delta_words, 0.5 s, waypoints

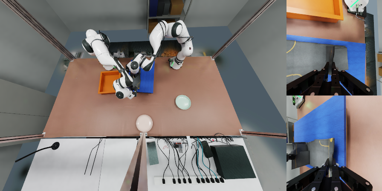R -149 912 431, 18 81 55, -6 57 -82, 12. L -130 863 619, -14 90 42, 6 -42 91, 12. Camera 1051, -2 94 34, 100 2 0

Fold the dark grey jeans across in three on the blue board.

R right 0 tipaway 0 close 12 L left 4 down 16 near 7 tipright 1 close 12
